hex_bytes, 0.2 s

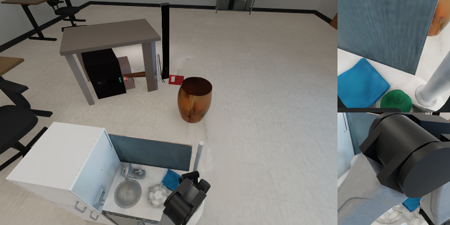R 105 1015 363, -23 53 82, 97 3 25, 61. Camera 1031, 0 73 69, 100 0 0

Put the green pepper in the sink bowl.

8008008008008008002C8
